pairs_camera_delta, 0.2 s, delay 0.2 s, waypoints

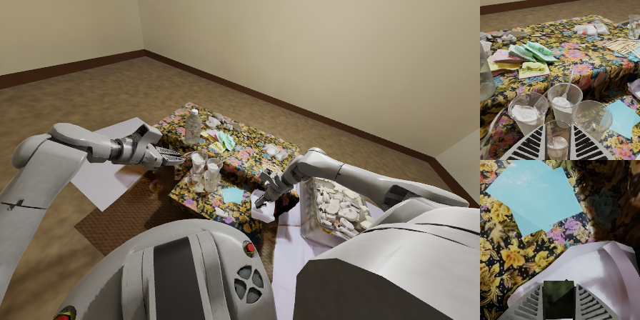R 100 215 854, -39 56 73, 58 -46 67, 31. L -247 -8 673, 41 8 91, 69 61 -37, 22. Base. Head -26 48. Camera 767, 24 -69 -68

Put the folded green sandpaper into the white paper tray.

R: position x=+9 y=+13 z=+16 grip=-10 | L: position x=+0 y=-1 z=+0 rotation rx=+0.1 ry=+0.1 rz=+0.2 grip=+2 | base forward=+0 left=+0 turn_left=-0.1
